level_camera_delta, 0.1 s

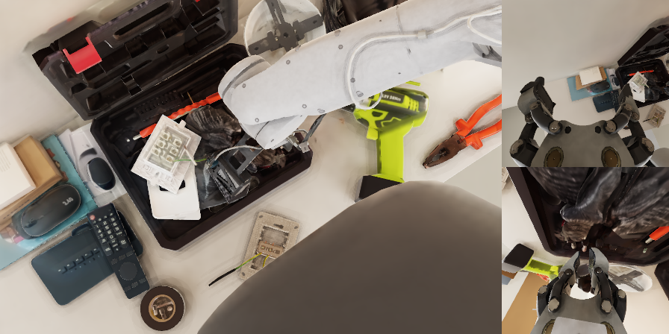R 42 951 244, 11 99 9, -66 0 75, 16. L -423 669 42, -25 58 78, 95 -1 32, 121. Camera 1012, 0 98 19, 100 0 0

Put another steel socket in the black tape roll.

R500505498500500500501
